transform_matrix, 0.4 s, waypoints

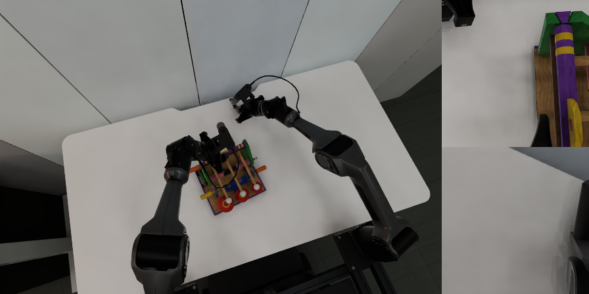R 595 -110 25, 51 26 -82, 46 -89 1, 19. L 412 37 131, 5 -50 -86, -99 -11 0, 36. Camera 197 119 916, 29 -10 -95, -33 -94 0
right matrix: 0.726 0.464 0.507 0.595 0.385 -0.886 0.260 -0.110 0.569 0.006 -0.822 0.025; gripper: 0.019
left matrix: 0.098 -0.994 0.051 0.412 -0.858 -0.110 -0.502 0.037 0.505 0.005 -0.863 0.131; gripper: 0.036

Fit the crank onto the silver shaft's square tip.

right matrix: 0.771 0.408 0.489 0.589 0.315 -0.911 0.265 -0.109 0.554 -0.051 -0.831 0.064; gripper: 0.000
left matrix: 0.105 -0.991 0.083 0.398 -0.840 -0.133 -0.526 0.102 0.532 -0.014 -0.847 0.168
